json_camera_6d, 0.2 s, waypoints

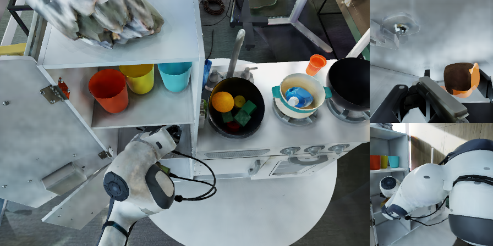R -56 -11 850, 28 -44 86, -93 -33 13, 60. Camera 682, 0 -45 -89
{"arm": {"position": [-0.056, -0.011, 0.850], "rotation": [-0.228, 0.834, 0.502, -0.934, -0.333, 0.129], "gripper": 0.060}}

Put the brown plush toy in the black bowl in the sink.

{"arm": {"position": [-0.062, -0.016, 0.849], "rotation": [-0.201, 0.844, 0.497, -0.946, -0.299, 0.124], "gripper": 0.000}}
